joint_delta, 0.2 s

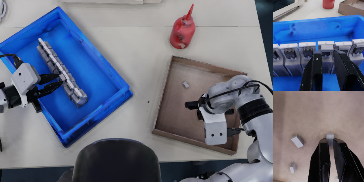R joints -63 -72 57 12 -48 -78 44, 239 -231 15, 0 0 -100, -9 100 -1, 8. L joints -14 44 8 -4 -25 22 -61, 309 140 85, 50 -80 -34, -85 -53 0, 15. Camera -1 0 861, 34 -6 -94, -1 -100 6

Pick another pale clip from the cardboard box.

R477496538499498512477492 L497495496504503496501498
